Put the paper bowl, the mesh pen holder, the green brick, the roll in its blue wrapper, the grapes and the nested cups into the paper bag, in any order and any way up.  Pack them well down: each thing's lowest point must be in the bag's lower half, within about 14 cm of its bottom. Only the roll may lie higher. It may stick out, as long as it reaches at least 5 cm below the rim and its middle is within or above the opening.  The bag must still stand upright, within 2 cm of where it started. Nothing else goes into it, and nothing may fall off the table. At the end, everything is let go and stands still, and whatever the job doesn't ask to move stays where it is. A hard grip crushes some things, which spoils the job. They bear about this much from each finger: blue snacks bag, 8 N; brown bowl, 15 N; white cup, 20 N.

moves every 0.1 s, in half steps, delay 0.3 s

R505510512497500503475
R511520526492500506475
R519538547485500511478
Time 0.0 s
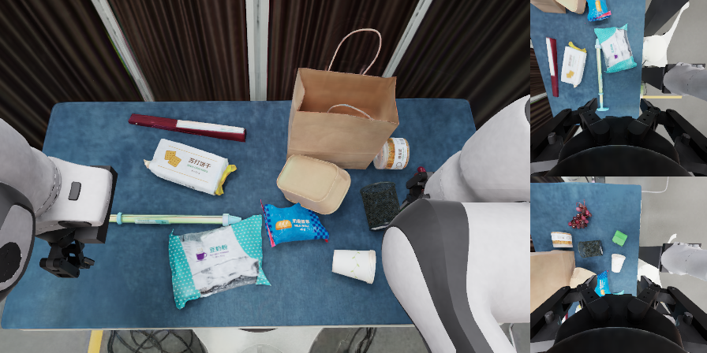C568 R558642285501600497500497400085e556556168 L432641286499600500498500400085e432557167

R528554568481500515488
R525554568481500515500
R525560577477500517500
R527562581475498518500
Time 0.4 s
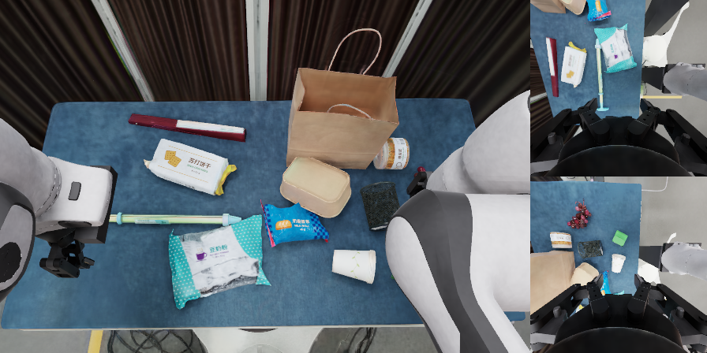C568 R560644287498600494499494400059e557554174 L432641286499600500498500400085e432557167

R527562584475498518500
R530566586475498518500
R531570588474500520500
R530568583474498520500
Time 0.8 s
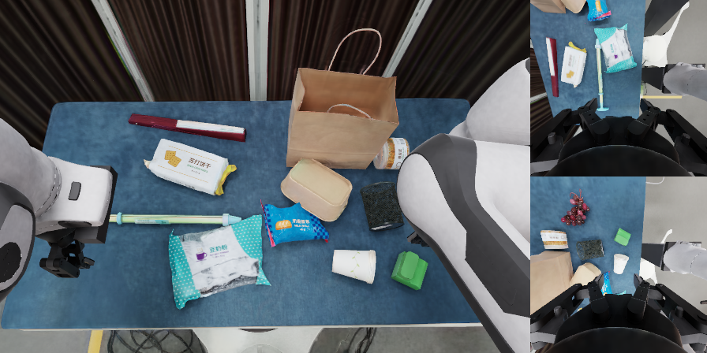C568 R563652296491598485500485401059e558550192 L432641286499600500498500400085e432557167

R531570582474498520500
R531570582474498520500
R529568578474498520500
R529570578473498521500
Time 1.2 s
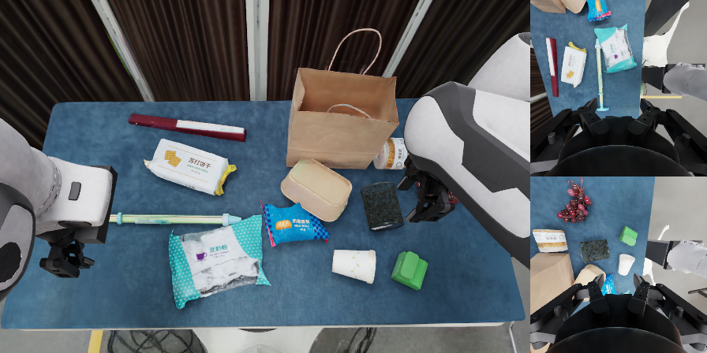C568 R567661307483596476501476403059e560550214 L432641286499600500498500400085e432557167

R528574576473498521500
R526574575474498520500
R525572568477498520500
R520566558478498518500
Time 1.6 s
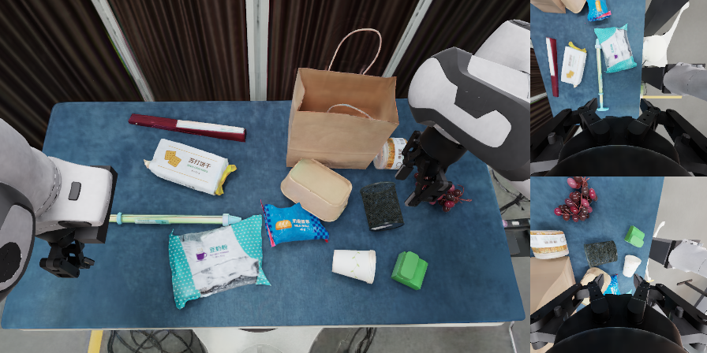C568 R571670317476591466503465406059e562555234 L432641286499600500498500400085e432557167

R517556547482500516500
R512546540484500515500
R509536532488498513500
R506528527489498512500
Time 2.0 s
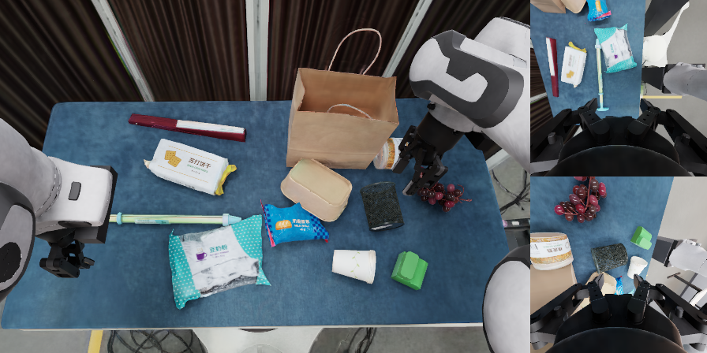C568 R574679324470585457505457410059e564564250 L432641286499600500498500400085e432557167

R502524521492498512500
R502522518492500512500
R502522515493500510500
R502522513493500510500
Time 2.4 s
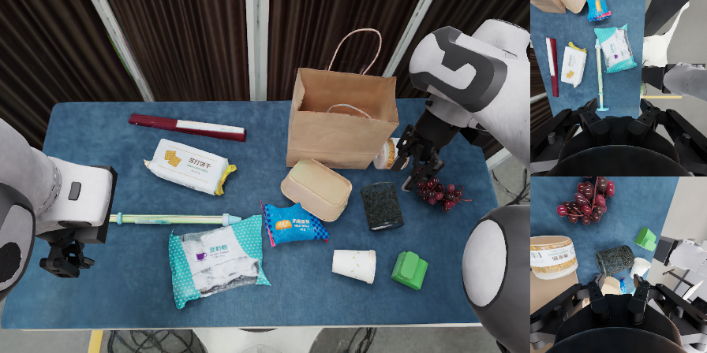C568 R575684328468582453506453412059e566570257 L432641286499600500498500400085e432557167

R501522511493498510500
R499516510493498510500
R498512509495498509500
R496508507498500509500
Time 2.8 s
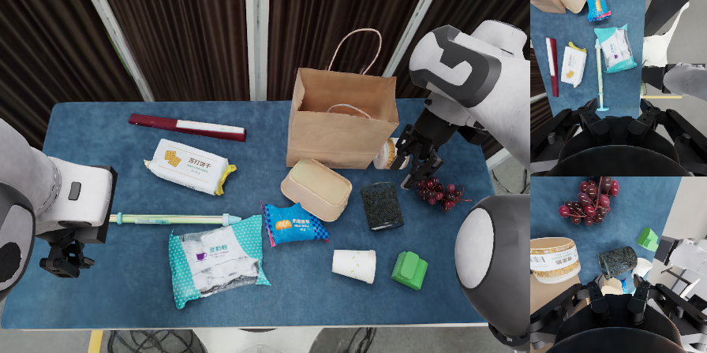C568 R576686329467581452507451413059e567573261 L432641286499600500498500400085e432557167

R496506504498500509500
R496504502498500509500
R496504502498500509500
R497504503499500507500
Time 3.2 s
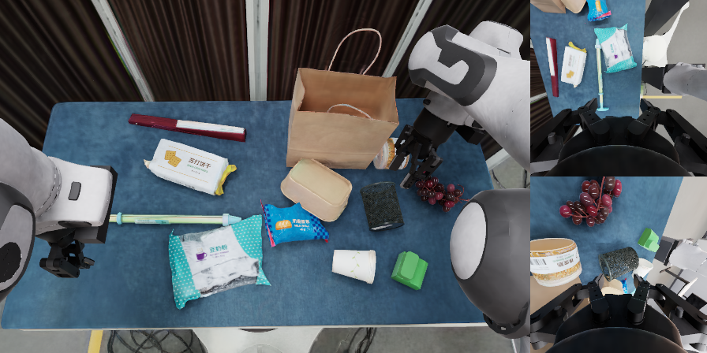C568 R576687330466580451507450414059e567574262 L432641286499600500498500400085e432557167

R500504503
hold
hold
hold
